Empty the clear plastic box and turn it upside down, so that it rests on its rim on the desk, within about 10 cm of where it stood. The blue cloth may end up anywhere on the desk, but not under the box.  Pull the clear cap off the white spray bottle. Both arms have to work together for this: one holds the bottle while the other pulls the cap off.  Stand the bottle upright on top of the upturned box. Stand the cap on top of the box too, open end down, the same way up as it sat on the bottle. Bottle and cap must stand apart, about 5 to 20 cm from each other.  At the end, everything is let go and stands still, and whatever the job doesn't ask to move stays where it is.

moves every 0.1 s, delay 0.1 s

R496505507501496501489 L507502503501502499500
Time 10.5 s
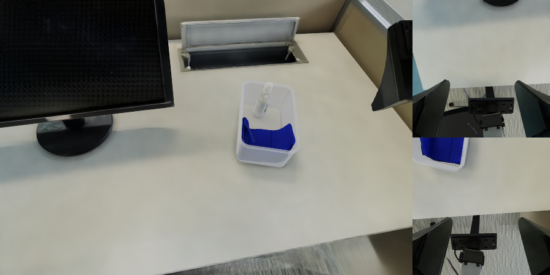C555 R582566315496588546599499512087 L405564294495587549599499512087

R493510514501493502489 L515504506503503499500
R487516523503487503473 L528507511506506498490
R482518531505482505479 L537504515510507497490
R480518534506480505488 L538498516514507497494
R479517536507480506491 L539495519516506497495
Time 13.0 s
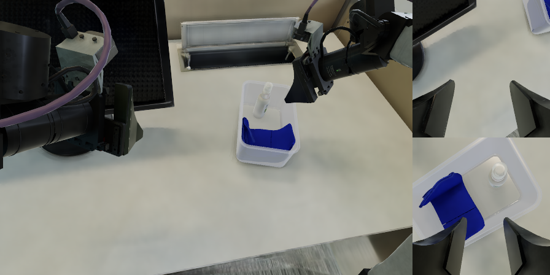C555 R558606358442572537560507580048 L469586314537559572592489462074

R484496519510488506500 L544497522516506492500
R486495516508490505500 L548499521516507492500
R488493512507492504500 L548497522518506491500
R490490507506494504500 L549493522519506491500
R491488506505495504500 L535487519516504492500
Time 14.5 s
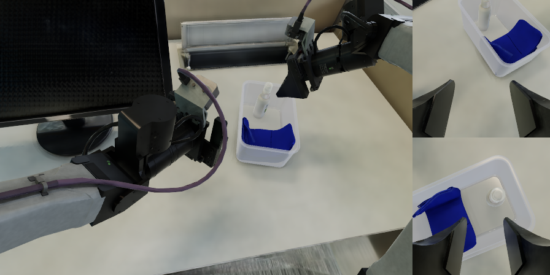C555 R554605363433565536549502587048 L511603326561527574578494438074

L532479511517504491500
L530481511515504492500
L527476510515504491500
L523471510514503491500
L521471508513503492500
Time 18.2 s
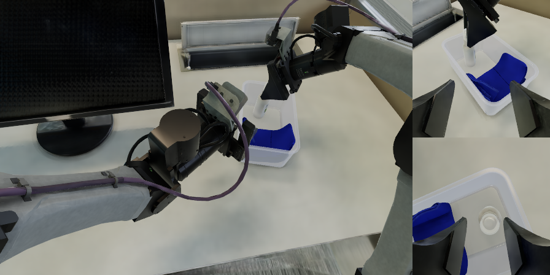C555 R547616371434567534549504587048 L526599331569503573573500431074

R499500505
R499501503
R499501501501500500460
R499502500500500500460
R499502499499500500468
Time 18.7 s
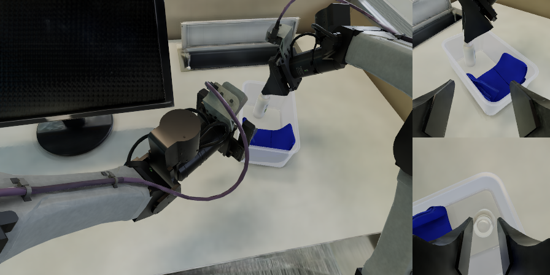C555 R547615373434565537550502587026 L526599331569503573573500431074

R499503498499500500480
R499502498499500500480
R499502498499500500480
R499495498
R500488498
R500473498
R500458498
R500452499
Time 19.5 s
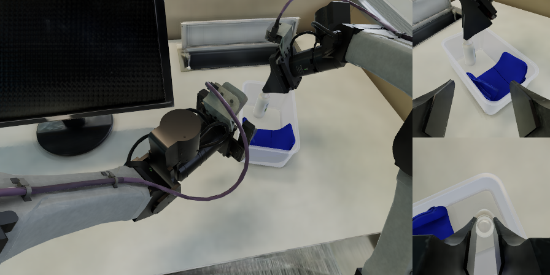C555 R547613373434566537550502586020 L526600331569503573573500431074

R500450496
R500454491497500501490
R500456490495500500490
R498457482495500500490
R496459474494500500490
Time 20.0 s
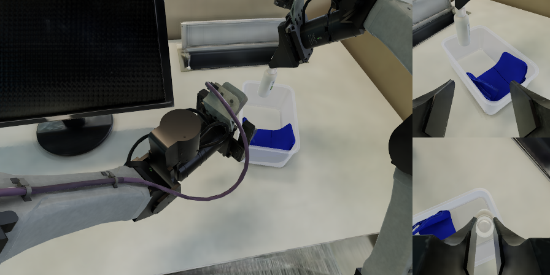C555 R547594376434564540550498586020 L526600331569503573573500431074

R495466469494500500490
R492471461496500500490
R490475454
R489473448
R487463452506500501490 L504498503
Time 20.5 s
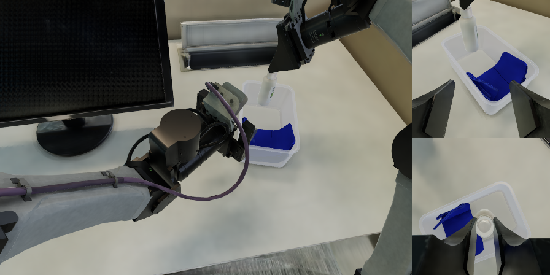C555 R544592364435569531550508586021 L526600331569503573573500431074

R487460459510500502490 L509496506
R489465466510501502490 L511496507
R492471474509501501490 L518499513
R495473483509502501490 L523502516
R497475488509502501490 L524503516
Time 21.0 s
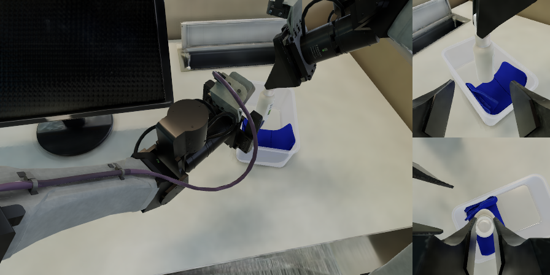C555 R538588348434569531549508587021 L530596335569501573573500431074

R500476493508502501490 L520507514498500502500
R501474496508501501490 L515509512497499502500
R502474498508501502490 L512511511497499502500
R502475498508500502490 L510511509497499502500
R502475498508500502490 L507509506
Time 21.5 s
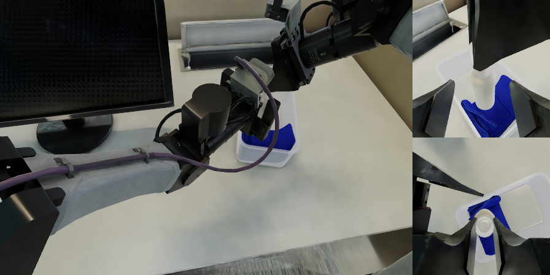C555 R538588346435569531550508586021 L538595341569501572572500431074

R502475497508500501490 L506509505
R501477497507500501490 L506508505
R501483499505500501490 L507508506
R501493501 L507508506
R500499503 L506508505
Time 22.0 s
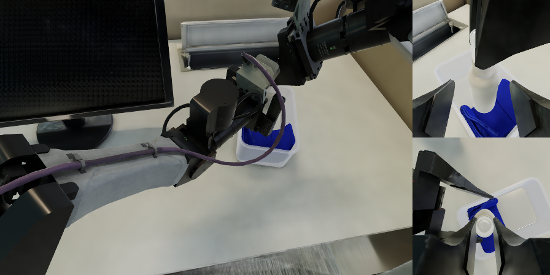C555 R538582345434566536550503587021 L541595344569501572572500431074

R499500502 L504508503
R499500502 L502508501
R500500502 L502508500
R500500502 L501508500
R499500502 L501507500
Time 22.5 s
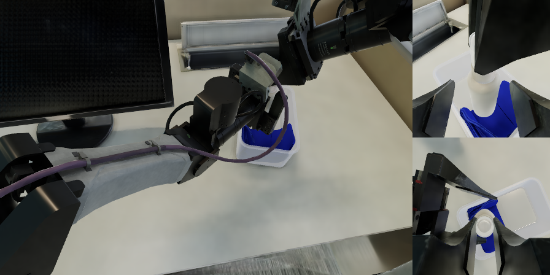C555 R538582345434566536550502587021 L542595345569502572572500431074

R499500502 L501507500
R499501502 L501506500
R500502502 L501504500
R500503501 L500501501500499500460
R500503501 L499499501500499500460
R499503501 L499498502500499500460
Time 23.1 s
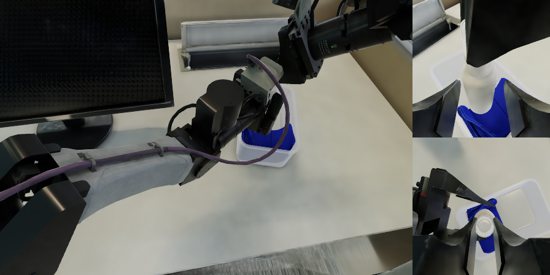C555 R538581345434566537550502587021 L542598344570504572572500430047

R499503501 L499498501500499500464
R499503501 L499499501501500500465
R500503501 L499499501501500499465
R500502500 L500498500
L500497500
